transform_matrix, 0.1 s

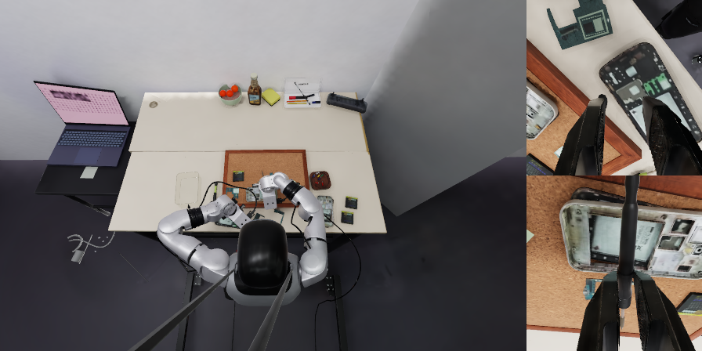R 341 -3 63, 24 3 -97, -19 98 -2, 11. L 221 108 65, 3 -19 -98, -73 67 -15, 26. Camera -46 -2 1002, 44 1 -90, 1 -100 -1
right matrix: -0.951 -0.195 0.238 0.341 -0.193 0.981 0.031 -0.003 -0.240 -0.016 -0.971 0.063; gripper: 0.011
left matrix: -0.682 -0.731 0.027 0.221 -0.721 0.665 -0.193 0.108 0.123 -0.151 -0.981 0.065; gripper: 0.026

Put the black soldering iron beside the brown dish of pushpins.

right matrix: -0.952 -0.194 0.238 0.343 -0.189 0.981 0.044 -0.002 -0.242 -0.003 -0.970 0.066; gripper: 0.000
left matrix: -0.682 -0.731 0.027 0.221 -0.721 0.665 -0.193 0.108 0.124 -0.151 -0.981 0.065; gripper: 0.027
